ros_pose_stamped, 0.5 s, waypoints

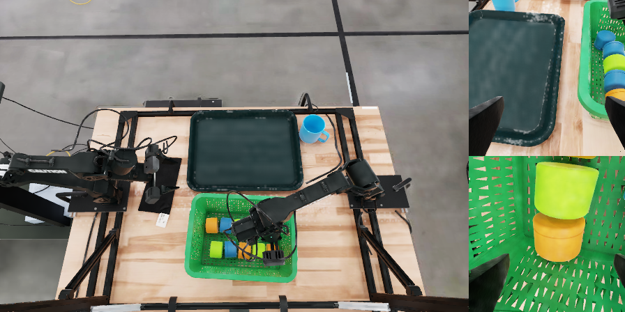R -186 -112 88, -28 -14 -95, 96 1 -28, 80. L 18 201 197, 10 -83 -54, -99 -12 0, 80. Camera -301 4 1036, 42 1 -91, -1 -100 -1
right_pose: {position: {x: -0.1864, y: -0.1115, z: 0.0878}, orientation: {x: -0.688, y: -0.708, z: 0.152, w: 0.051}}
right_gripper: {position: 0.0798}
left_pose: {position: {x: 0.0182, y: 0.2008, z: 0.1967}, orientation: {x: 0.657, y: -0.583, z: 0.360, w: 0.316}}
left_gripper: {position: 0.0798}

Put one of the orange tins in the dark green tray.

right_pose: {position: {x: -0.1915, y: -0.1122, z: 0.0707}, orientation: {x: -0.689, y: -0.707, z: 0.151, w: 0.052}}
right_gripper: {position: 0.0621}
left_pose: {position: {x: 0.0180, y: 0.2008, z: 0.1967}, orientation: {x: 0.656, y: -0.583, z: 0.359, w: 0.317}}
